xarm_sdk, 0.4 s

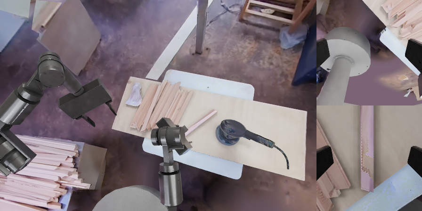R 544 -233 66, 24 -24 -94, -71 -70 0, 94. L 538 97 264, -25 -18 -95, 59 -81 0, 94. Camera 368 -272 984, 32 19 -93, 15 -98 -14
right.set_servo_cartesian([544.0, -232.8, 65.9, -179.9, -19.5, -45.4])
right.set_gripper_position(849)
left.set_servo_cartesian([538.0, 97.3, 264.4, -179.8, 17.8, 36.0])
left.set_gripper_position(846)

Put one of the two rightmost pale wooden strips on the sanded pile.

right.set_servo_cartesian([556.0, -237.3, 50.2, -180.3, -19.3, -45.2])
right.set_gripper_position(426)
left.set_servo_cartesian([538.1, 97.4, 264.3, -179.8, 17.8, 36.0])
